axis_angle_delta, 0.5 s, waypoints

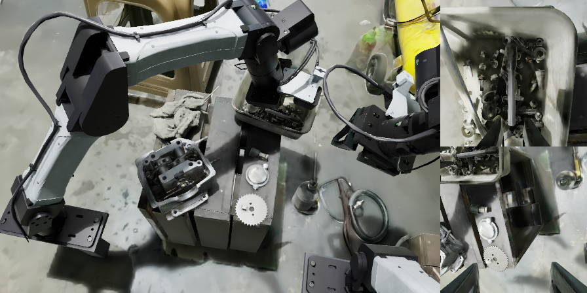R 193 -231 172, 22 37 -90, -18 -89 -41, 55. L 322 -99 84, 11 -29 -95, -98 14 -15, 17. Camera -106 -61 701, 44 9 -90, 19 -98 0

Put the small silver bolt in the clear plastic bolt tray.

right position: 0.0 0.1 0.0; rotation: 0.39 0.90 0.18 0.2; gripper: 5.4
left position: -1.7 8.8 6.0; rotation: -0.11 0.17 0.98 12.0; gripper: 1.7
